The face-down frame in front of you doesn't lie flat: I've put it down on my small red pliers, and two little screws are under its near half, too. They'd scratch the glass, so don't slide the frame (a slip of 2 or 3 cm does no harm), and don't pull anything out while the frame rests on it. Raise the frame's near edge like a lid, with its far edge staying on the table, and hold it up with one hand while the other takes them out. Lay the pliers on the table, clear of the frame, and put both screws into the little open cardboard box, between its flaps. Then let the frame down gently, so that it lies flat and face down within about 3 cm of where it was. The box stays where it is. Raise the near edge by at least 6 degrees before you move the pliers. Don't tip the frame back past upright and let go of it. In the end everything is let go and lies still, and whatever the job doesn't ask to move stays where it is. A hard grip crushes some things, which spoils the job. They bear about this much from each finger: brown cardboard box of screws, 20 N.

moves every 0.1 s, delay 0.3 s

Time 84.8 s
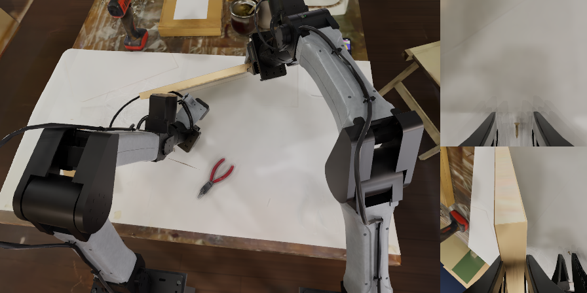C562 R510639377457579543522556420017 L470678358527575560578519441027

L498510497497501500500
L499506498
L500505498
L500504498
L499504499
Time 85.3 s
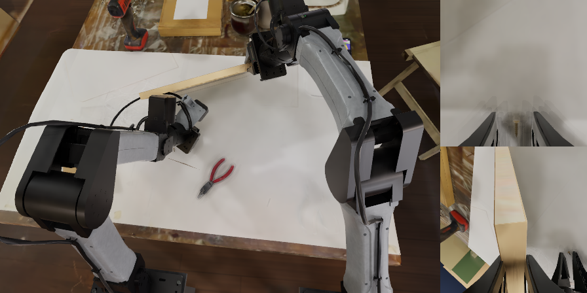C562 R510639377457579543522556420017 L470680358528576559578517440027

L499504499
L500504499
L500504499
L499504499
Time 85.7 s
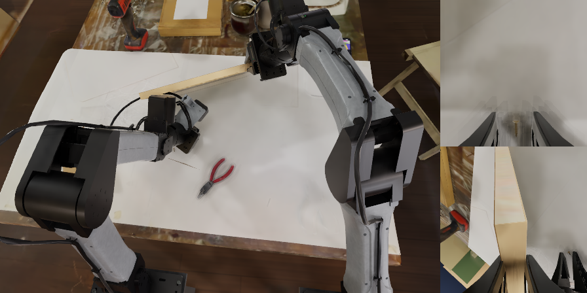C562 R510639377457579543522556420017 L470680358529575559578517440027

L499504499499500501473
L499504499499500501473
L498502500499499501493
L498501500
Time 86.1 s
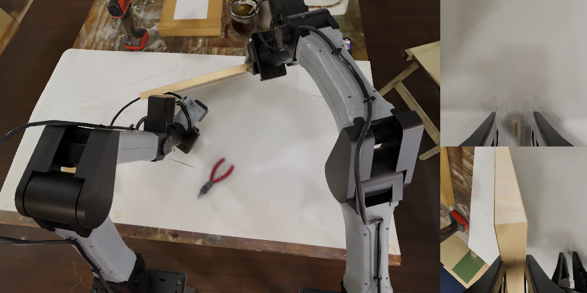C562 R510639377457579543522556420017 L470680358530575558578517439017

L498501500
L498501500
L494488493497496501498
L491475486495494501498
L480465478494490501498
L472457480497487501498
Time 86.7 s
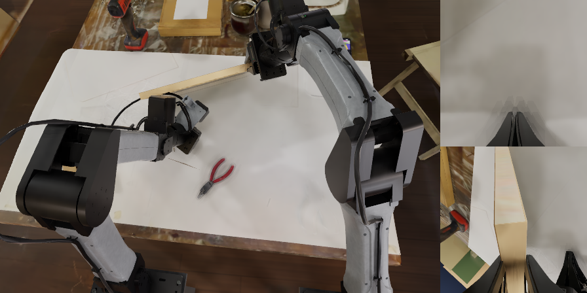C562 R510639377457579543522556420017 L470680357530576557577516438003

L467456486501486500498
L467462488501487500498
L466471486499488500498
L464474486499488500498
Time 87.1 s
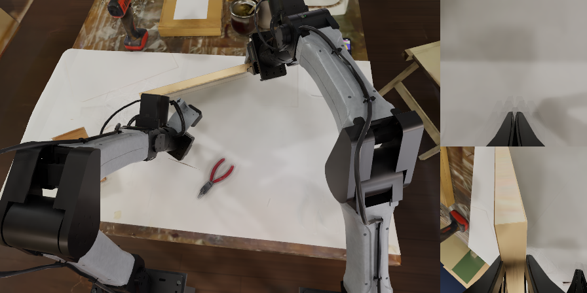C562 R510639377457579543522556420017 L464675347525585547581509442003

L463472488500489500498
L462473489500489501498
L462472491500491501498
L462470495501491501498
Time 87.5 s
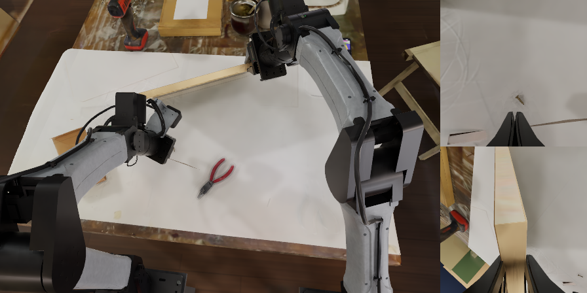C562 R510639377457579543522556420017 L452670340518589542588505452003

L475469506506495501498
L475468508507496501498
L471469504504495501498
L462468501503493502498
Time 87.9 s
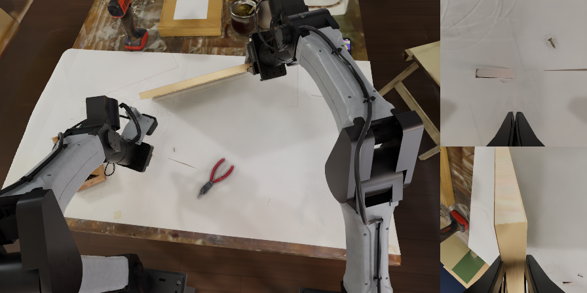C562 R510639377457579543522556420017 L440669331513593533593500463003

L473470507506496502498
L472473507505496502498
L468475505503495502498
L459475503501492502498
